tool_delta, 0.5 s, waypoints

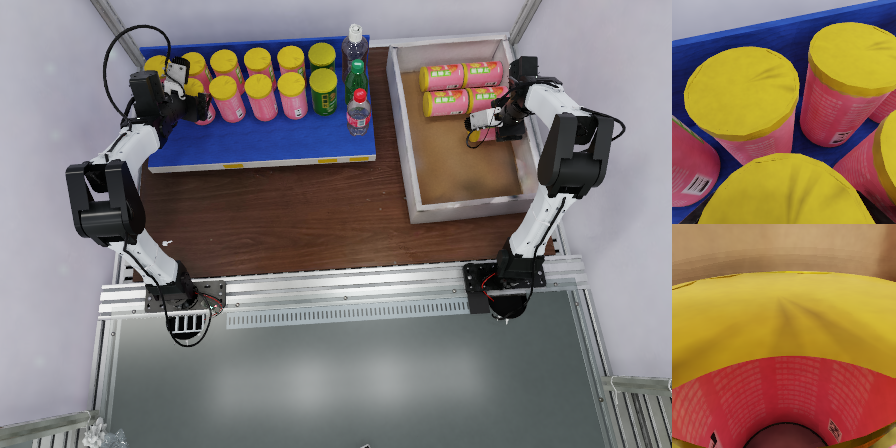R 443 993 620, 7 97 22, -8 -21 97, 68. L -380 888 661, 22 56 80, 96 1 -27, 78. Camera 1031, -1 95 32, 100 1 0

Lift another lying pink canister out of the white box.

R616528366480545516493 L547554404480504510507
